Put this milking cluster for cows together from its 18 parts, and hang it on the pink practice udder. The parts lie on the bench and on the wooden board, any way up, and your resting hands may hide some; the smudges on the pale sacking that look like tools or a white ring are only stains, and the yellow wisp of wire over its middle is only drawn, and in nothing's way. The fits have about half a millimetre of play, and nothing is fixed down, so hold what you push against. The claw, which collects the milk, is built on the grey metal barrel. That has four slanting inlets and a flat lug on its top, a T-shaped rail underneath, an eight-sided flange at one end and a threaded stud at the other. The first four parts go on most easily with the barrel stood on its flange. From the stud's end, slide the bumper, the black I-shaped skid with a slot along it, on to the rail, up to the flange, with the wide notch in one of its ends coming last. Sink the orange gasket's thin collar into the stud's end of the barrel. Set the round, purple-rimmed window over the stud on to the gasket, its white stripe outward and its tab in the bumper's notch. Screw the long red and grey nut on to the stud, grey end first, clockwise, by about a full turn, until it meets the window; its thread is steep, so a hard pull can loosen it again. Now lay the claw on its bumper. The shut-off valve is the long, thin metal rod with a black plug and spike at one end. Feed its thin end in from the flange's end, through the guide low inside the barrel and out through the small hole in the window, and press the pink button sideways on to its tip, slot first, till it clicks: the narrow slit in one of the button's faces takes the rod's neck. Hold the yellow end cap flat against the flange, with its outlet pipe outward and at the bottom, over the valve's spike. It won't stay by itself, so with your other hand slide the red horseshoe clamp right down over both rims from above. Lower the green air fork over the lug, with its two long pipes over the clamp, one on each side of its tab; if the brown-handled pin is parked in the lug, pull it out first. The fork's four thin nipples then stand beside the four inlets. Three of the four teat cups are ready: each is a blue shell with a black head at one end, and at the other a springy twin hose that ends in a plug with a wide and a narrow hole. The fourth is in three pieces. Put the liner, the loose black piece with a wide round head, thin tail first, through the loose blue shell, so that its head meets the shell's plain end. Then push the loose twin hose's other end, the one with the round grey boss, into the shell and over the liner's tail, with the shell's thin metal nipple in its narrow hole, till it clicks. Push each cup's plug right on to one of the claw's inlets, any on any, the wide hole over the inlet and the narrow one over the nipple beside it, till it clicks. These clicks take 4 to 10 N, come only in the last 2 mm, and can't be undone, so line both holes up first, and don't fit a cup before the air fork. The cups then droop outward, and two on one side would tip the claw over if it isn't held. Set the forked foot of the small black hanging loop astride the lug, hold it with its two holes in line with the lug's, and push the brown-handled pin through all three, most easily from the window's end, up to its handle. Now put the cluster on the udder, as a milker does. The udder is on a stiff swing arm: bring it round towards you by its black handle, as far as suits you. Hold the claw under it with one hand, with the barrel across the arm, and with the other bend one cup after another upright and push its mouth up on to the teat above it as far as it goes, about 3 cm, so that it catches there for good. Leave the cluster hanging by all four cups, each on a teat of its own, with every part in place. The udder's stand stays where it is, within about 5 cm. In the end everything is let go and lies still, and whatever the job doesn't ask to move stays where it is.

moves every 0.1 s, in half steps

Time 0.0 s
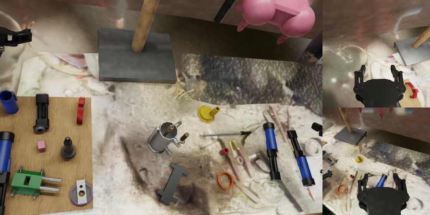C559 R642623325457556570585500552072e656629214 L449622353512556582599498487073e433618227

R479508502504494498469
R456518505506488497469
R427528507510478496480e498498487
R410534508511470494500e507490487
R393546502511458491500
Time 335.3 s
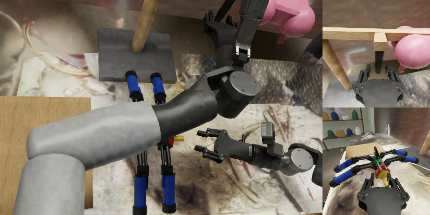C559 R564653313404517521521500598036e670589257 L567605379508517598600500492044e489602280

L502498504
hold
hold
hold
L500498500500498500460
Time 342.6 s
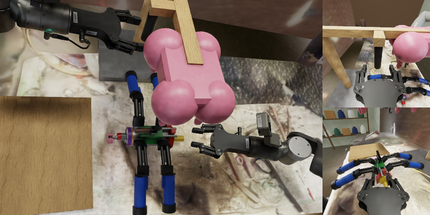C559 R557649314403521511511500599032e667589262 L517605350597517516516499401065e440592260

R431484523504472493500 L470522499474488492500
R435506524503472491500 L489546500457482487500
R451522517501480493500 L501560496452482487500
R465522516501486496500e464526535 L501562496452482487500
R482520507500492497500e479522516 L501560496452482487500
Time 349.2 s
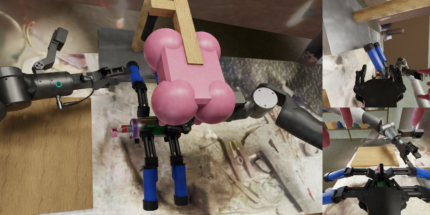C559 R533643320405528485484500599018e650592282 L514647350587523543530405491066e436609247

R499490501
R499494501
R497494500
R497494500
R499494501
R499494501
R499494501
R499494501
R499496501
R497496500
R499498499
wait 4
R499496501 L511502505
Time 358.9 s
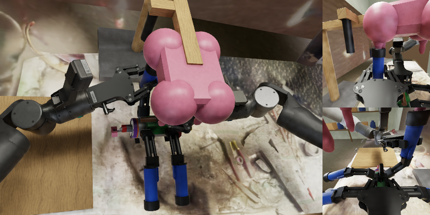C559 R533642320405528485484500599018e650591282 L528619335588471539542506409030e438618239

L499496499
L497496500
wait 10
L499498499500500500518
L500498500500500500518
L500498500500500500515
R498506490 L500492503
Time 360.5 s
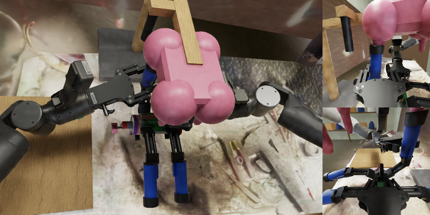C559 R533640321405527486485499599018e650591282 L528620334588473539542506409045e437618239

R498508490 L497490503
R500506492 L497490503
R500506492 L497490503
R498508493 L497490503
R498508493 L499490504
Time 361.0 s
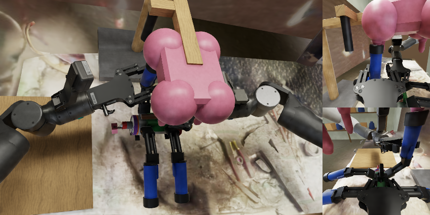C559 R533640321405527486485499599018e650591282 L528620334588473539542506409046e437618239

R500508492 L499490504
R500506492 L497492503
R500506492 L497492503
R500508492 L497492503
R500508492 L499492504
R500506492 L500492503
R500506492 L499496501
R500508494
R500508494
R500508494
R500506492
R500506492
R500506492
R498508493
R498508493
R500506494
R500506494 L490502496500500500507
R500506494 L479506491500500500507
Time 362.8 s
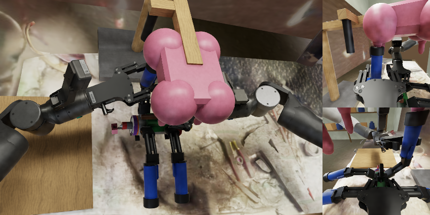C559 R533640321405527486485499599018e650591282 L527619334588471539542506409049e437617238

R500506494 L463514484
R500506494 L453518480
R500506494 L467524471508492521500
R498504496 L485528464516488541500
R500502497 L502522452522488546500
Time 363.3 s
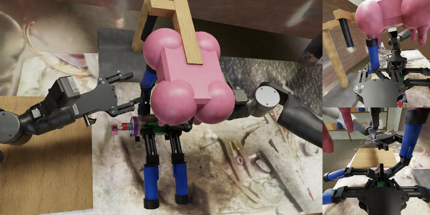C559 R533641320405527485485500599018e650591282 L520624328589482542545518412052e431612231

L506520453528488546500
L509520450532492545500
L509522453533492543500
L509522453536494540500
L509520450539496537500
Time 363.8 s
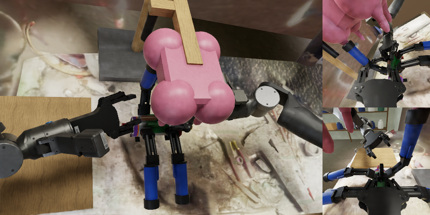C559 R533641320405527485485500599018e650591282 L521630317587506549534564431052e424601220

L507522452542500534500
L507522452543504533500
L507522452544508529500
L507522452546510527500
L507524452546514524500
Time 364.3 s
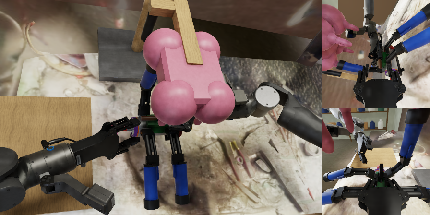C559 R533641320405527485485500599018e650591282 L523635305588509547509594466052e422597214

L507524452544518523500
L507526452543524522500
L506526453541528520500
L505524455540532519500
L506522456539534518500
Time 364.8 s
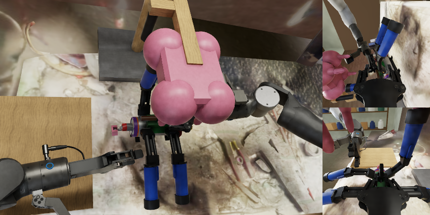C559 R533641320405528485485500599018e650591282 L525642292595512528486599506052e423598214

L505518463533532515500
L505514469527530512500
L505510477520526508500e507522513
L504508482514520505500e507520510
L503506489509512505500
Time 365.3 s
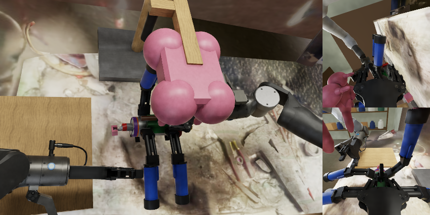C559 R533641320405528485485500599018e650591282 L526645285598517508481594529052e424602217

L501504493504508504500
hold
hold
hold
hold
L510502498
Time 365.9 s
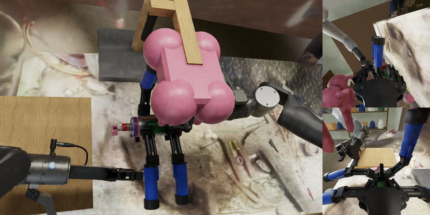C559 R533641320405528485485500599018e650591282 L526646284598518506481593531052e424603218

L517506497
L528508494501502499500
L535510492
L537510494
L535508495
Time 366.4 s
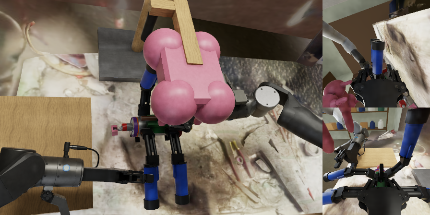C559 R533641320405528485485500599018e650591282 L533648284598518505481593532052e426606219

L531506496
L525504497
L516502498
L510500498
L506500497
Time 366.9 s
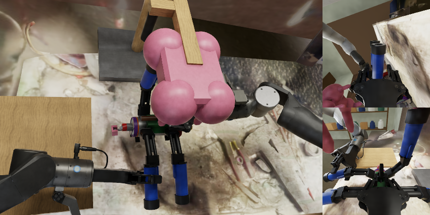C559 R533641320405528485485500599018e650591282 L537649284598518505481593532052e427609221

L503500497
hold
hold
L501500499500502500460
L501500499500502500460
L501500499501500499460
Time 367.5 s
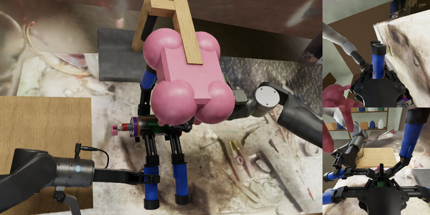C559 R533641320405528485485500599018e650591282 L538648284598518504482593532029e427609221

L500502500500500500472
L500502497500500500472
L500502500500500500472
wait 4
L500496497490500499490
L500492497480500498490
L500486497472500495490
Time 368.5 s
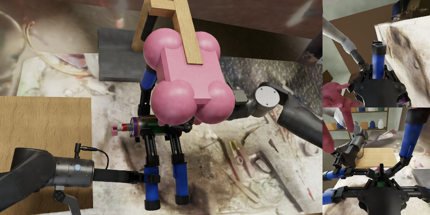C559 R533641320405528485484500599018e650591282 L538647283599516503484596522029e427609222

L498484496464500494490
L499482499456500494490
L499480499452502493490
L499480501453502491490
L499482504452500493490
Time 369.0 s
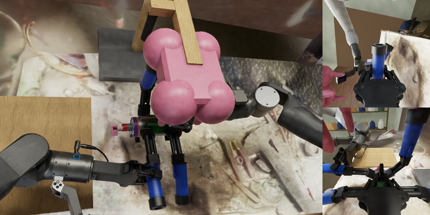C559 R533641320405528485484500599018e650591282 L538641283600508497492598481029e428609225

L497482506450500494490
L496484507453502494490
L496486510453502494490
L497486511450502494490
L496488513452502495490
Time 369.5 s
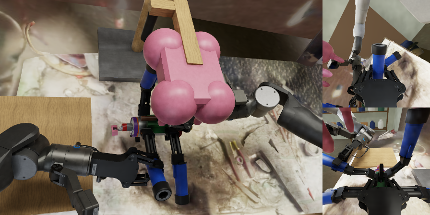C559 R533641320405528485485500599018e650591282 L537636285600498494498579439029e428605232

L495490514453502494490
L495490517453500494490
L496492518452500495490
L495494520450502494490
L495498520450502494490
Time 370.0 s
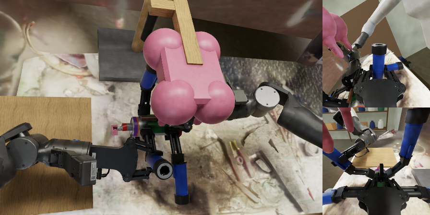C559 R533641320405528485485500599018e650591282 L536632289599488496502545411029e428601238

L496500521452500495490e504508504
L495500523450500494490e504512498
L493498524449500493490
L493502524450500494490
L495504520456500494490
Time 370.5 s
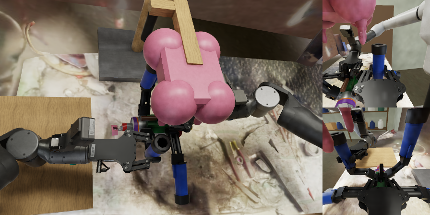C559 R533641320405528485485500599018e650591282 L535630295598481502503501400029e429602239

L496506518462500494490
L496508513470500496490
L496508510476500499490
L496508507484500499490
L496506504490500499490
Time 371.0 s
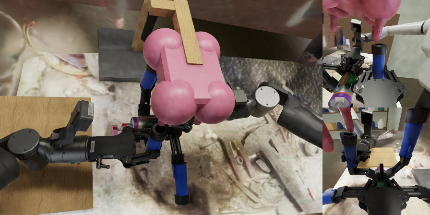C559 R533641320405528485485500599018e650591282 L535630297597478506502481402029e430602240

L497506503494500500490
L499506501
L499506501
L499506501
L499506501
L497506500
L497504500
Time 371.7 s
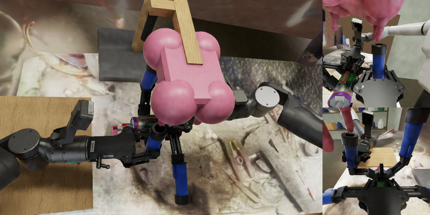C559 R533641320405528485485500599018e650591282 L535631298597478506502479402029e430603240

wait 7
L503496503501500499490
L506494506501502496490
L504484507503502497490
L502476507506500500490
L499466507510500501490
L499464510516500501490
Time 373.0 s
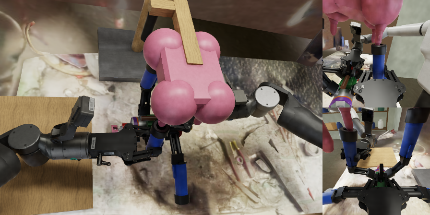C559 R533641320405528485485500599018e650591282 L535627298597478504500483401029e430602240

L499466513517498502490
L497470514517498502490
L497476514514498500490
L499480513513498501490
L500486508510500501490
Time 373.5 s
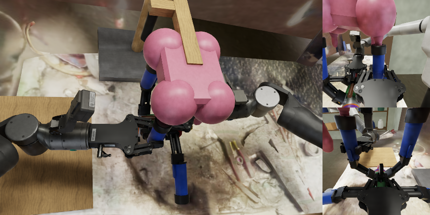C559 R533641320405528485485500599018e650591282 L534623300598479502501493400029e429600241

L499490507506500500490
L502494504
L500496503
L500496503
L501496501
L501496501
L501496501
L501496501
L501496501
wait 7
L500500500500500500518
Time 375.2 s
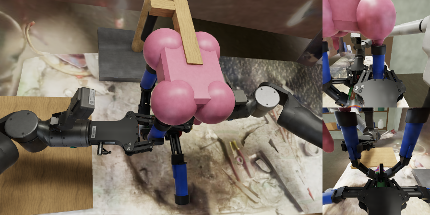C559 R533641320405528485485500599018e650591282 L534621301598479502501496400030e430599241

L500500500500500500518
L499500499500500500516
R500502506 L501498496
R500502506 L501498496
R502502504 L501498496
R502502504
R502502504
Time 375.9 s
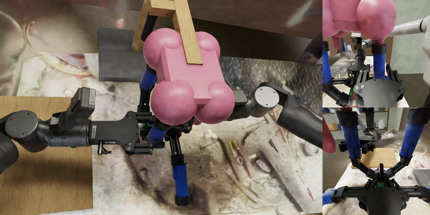C559 R533641319405527484484500599018e650591282 L534621301598479502501496400046e429599241

R502502504
R502502504
R502502504
R502502504
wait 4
L489502500
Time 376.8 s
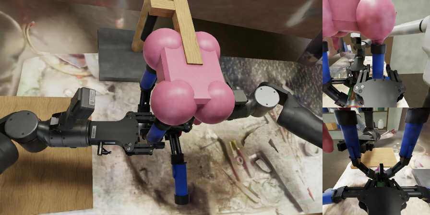C559 R533641320405528485484500599018e650591282 L534621301598479502501496400046e429599241

L477504500
L462508505
L455510504
L435514518509486503500
L421516530519474507500
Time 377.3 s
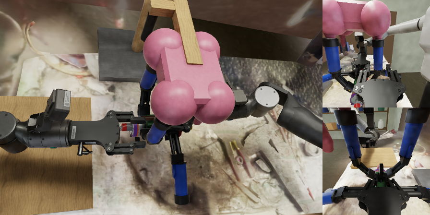C559 R533641320405528485485500599018e650591282 L523624302598480506506500400046e427598237

L412508543522464515500
L413494550522460518500
L464486552506476522500
L515492551489494526500
L552506536488506519500
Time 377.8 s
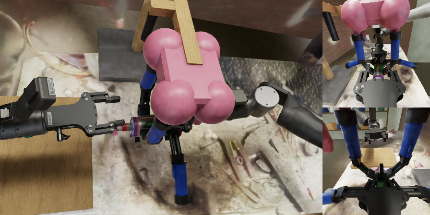C559 R533641320405528485485500599018e650591282 L512625313597497525525508404046e424592229

L563526524490512510500
L557534513489512506500
L543530510490510504500e519526535
L527518506494506503500e513522521
L517508505
